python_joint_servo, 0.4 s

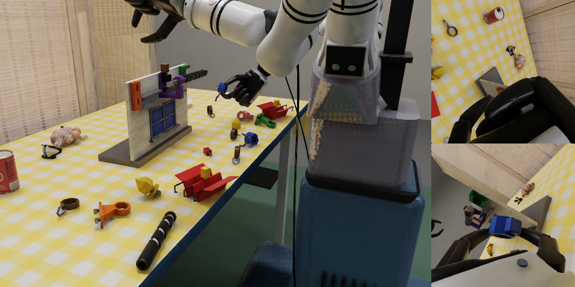R joints -4 -101 80 -104 53 52 -57, 396 -253 122, 64 76 6, 42 -28 -86, 34, tips -7 72 134, -6 128 141, -14 89 85, -32 88 81, -51 93 79. L joints 1 -63 -26 -131 95 71 63, 364 265 338, 66 -14 -73, 66 -36 66, 29, tips 13 70 134, 15 122 140, 20 86 84, 37 87 77, 55 94 73. Camera -49 878 391, 36 -86 -35, -92 -39 0
right.servo_j([-0.073, -1.754, 1.394, -1.823, 0.919, 0.906, -1.002])
right.gripper.move(0.034)
right.move_thumb(-0.007, 0.072, 0.134)
right.move_index(-0.006, 0.128, 0.141)
right.move_middle(-0.014, 0.089, 0.085)
right.move_ring(-0.032, 0.088, 0.081)
right.move_little(-0.051, 0.093, 0.079)
left.servo_j([0.026, -1.097, -0.447, -2.282, 1.661, 1.245, 1.108])
left.gripper.move(0.029)
left.move_thumb(0.013, 0.070, 0.134)
left.move_index(0.015, 0.122, 0.140)
left.move_middle(0.020, 0.086, 0.084)
left.move_ring(0.037, 0.087, 0.077)
left.move_little(0.055, 0.094, 0.073)

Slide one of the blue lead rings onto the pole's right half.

right.servo_j([-0.110, -1.783, 1.334, -1.815, 0.773, 0.694, -1.187])
right.gripper.move(0.000)
left.gripper.move(0.033)
